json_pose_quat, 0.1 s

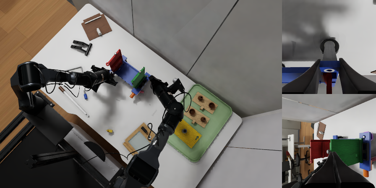R 451 -100 251, 34 78 -53, 3 -57 -82, 0. L 373 125 61, 52 3 -85, -5 100 0, 30. Camera 204 -239 1191, 16 14 -98, 64 -77 0
{"right": {"position": [0.451, -0.100, 0.251], "rotation": [0.458, -0.872, 0.066, -0.161], "gripper": 0.000}, "left": {"position": [0.373, 0.125, 0.061], "rotation": [0.273, -0.022, 0.962, 0.007], "gripper": 0.030}}

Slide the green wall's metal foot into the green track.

{"right": {"rotation": [0.458, -0.872, 0.066, -0.162]}, "left": {"gripper": 0.043}}
